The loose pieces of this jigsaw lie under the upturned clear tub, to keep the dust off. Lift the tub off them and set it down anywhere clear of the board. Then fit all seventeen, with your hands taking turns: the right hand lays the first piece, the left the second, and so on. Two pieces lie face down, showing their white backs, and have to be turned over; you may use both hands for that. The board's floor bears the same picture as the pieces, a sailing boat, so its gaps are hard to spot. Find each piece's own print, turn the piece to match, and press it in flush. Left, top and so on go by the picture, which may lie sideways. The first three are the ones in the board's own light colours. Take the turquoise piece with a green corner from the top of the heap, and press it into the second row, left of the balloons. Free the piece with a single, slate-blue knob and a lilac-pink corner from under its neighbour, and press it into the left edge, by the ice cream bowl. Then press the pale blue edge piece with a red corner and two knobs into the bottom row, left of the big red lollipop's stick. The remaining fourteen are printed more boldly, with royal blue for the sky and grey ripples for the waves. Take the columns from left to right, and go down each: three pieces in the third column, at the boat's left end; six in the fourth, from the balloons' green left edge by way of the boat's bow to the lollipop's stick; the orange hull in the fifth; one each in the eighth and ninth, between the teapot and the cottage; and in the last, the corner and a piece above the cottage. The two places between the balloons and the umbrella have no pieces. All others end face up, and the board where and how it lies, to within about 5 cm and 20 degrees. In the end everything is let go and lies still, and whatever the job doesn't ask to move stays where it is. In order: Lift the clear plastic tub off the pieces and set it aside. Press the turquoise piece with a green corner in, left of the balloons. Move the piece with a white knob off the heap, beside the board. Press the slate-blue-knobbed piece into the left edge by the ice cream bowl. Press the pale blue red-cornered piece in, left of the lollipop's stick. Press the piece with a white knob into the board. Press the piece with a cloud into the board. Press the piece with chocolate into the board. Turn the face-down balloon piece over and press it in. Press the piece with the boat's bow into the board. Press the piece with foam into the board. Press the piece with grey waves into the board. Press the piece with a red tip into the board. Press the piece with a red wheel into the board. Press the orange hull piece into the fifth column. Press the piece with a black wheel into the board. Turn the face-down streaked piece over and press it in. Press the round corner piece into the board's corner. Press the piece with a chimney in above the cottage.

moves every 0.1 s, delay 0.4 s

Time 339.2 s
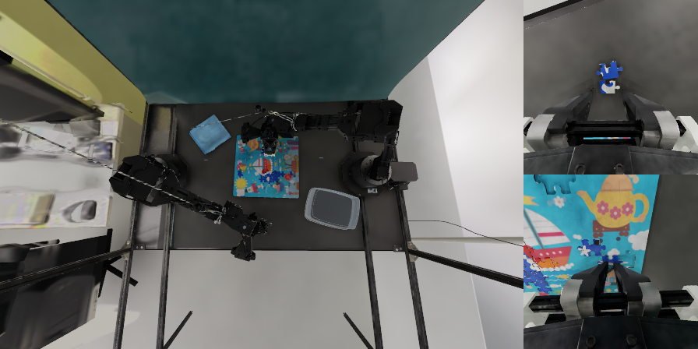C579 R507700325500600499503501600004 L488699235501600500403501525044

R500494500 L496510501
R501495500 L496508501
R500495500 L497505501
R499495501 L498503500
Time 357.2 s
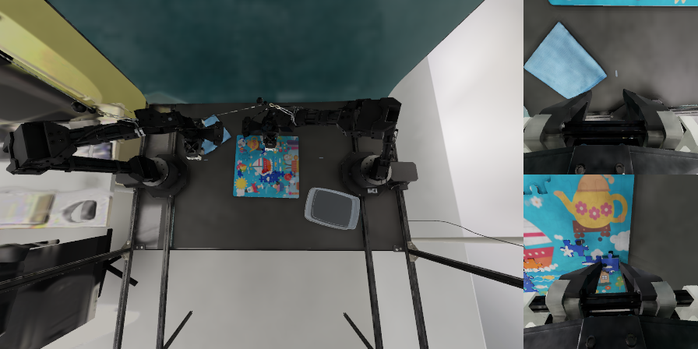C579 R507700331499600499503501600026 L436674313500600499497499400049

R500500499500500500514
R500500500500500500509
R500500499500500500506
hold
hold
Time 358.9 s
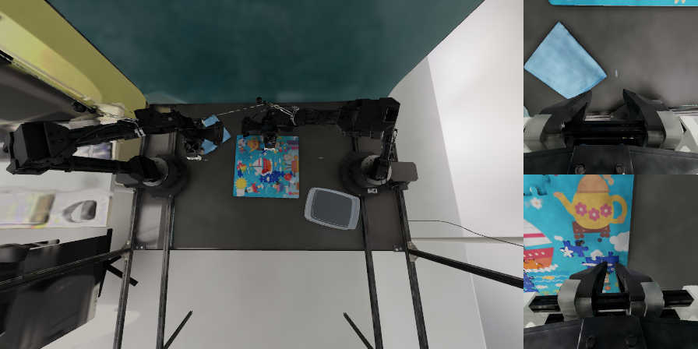C579 R507700331500600499503501600008 L436674313500600499497499400049

R501503500
R501499499
R502495499
R502484499500500499540
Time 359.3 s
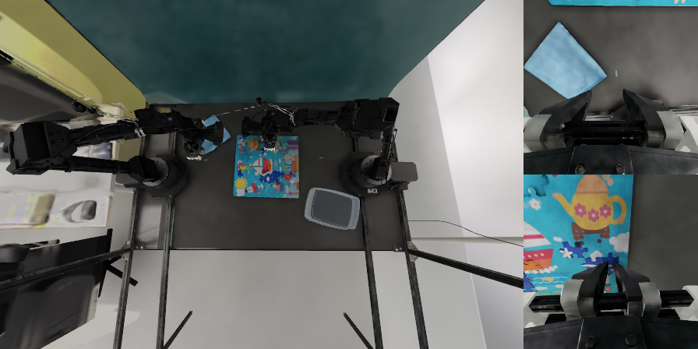C579 R507701331500600499503501600004 L436674313500600499497499400049

R502474500500500499540
R514461495501500501534
R526452490501500502515
R543455483501500501505
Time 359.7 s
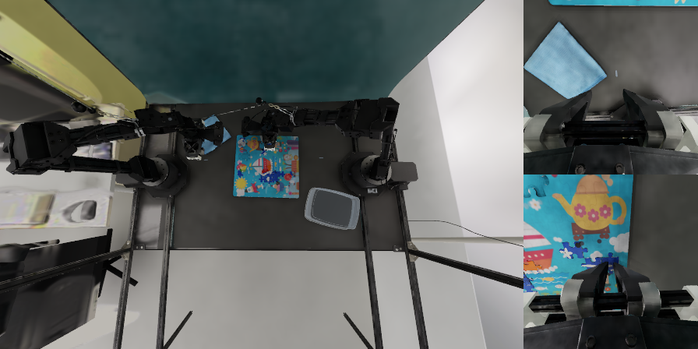C579 R507701331500600499503501600004 L436674313500600499497499400049

R553463478
R556469477500500499500
R555472477
R548477480
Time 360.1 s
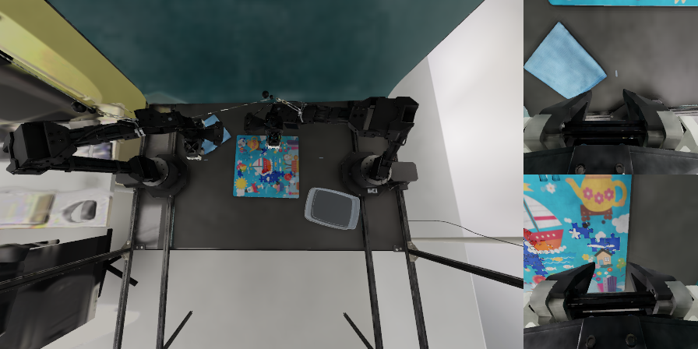C579 R511691330501600499503501600049 L436674313500600499497499400049

R541481482
R531488486
R524492489500500497500
R515498493
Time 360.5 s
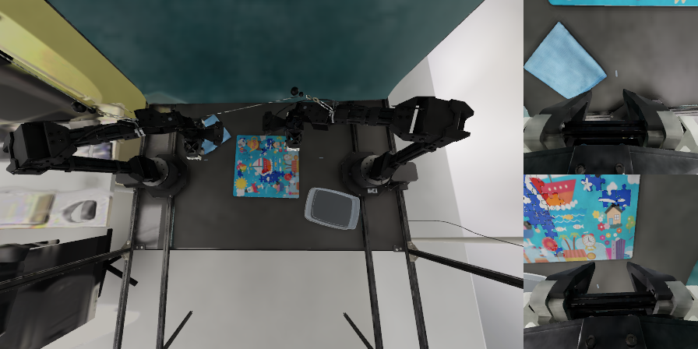C579 R529678323500600500504500600049 L436674313500600499497499400049

R508501495
R505503497
R504503497
R504503497
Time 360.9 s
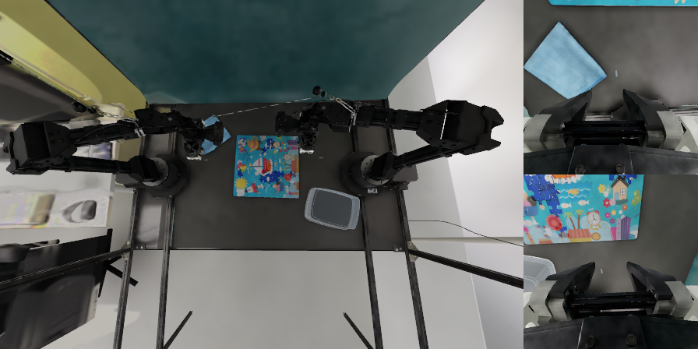C579 R540671319500600500504500600049 L436674313500600499497499400049

R503503497
R503503498
R502502499
hold
hold
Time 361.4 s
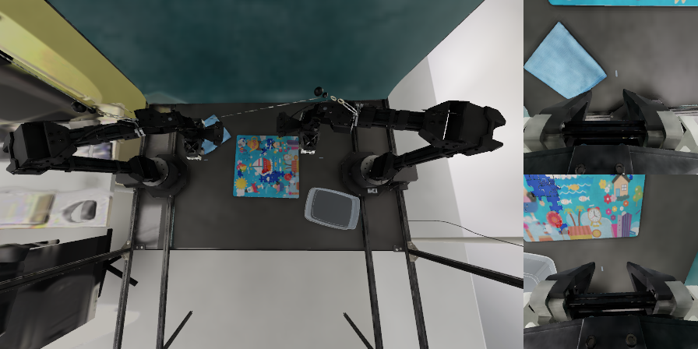C579 R541671318501600500504500600049 L436674313500600499497499400049

hold
hold
hold
hold
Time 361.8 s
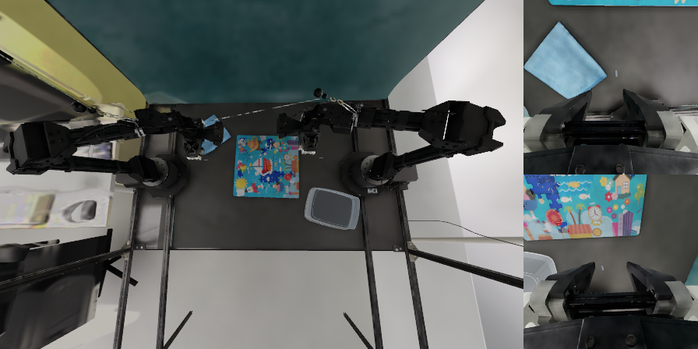C579 R542672318502600500504500600049 L436674313500600499497499400049

hold
hold
hold
hold
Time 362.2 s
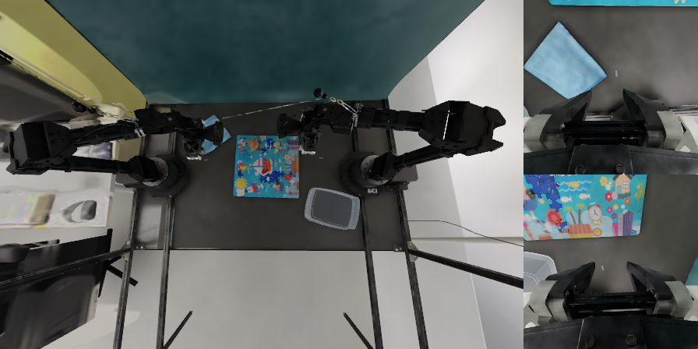C579 R542672318502600500504500600049 L436674313500600499497499400049

hold
hold
hold
hold
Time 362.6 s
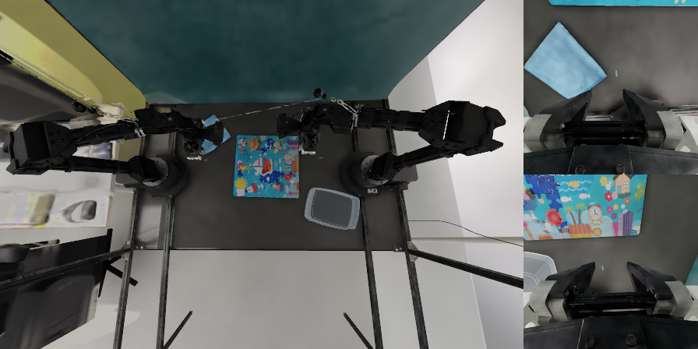C579 R542672318502600500504500600049 L436674313500600499497499400049

done
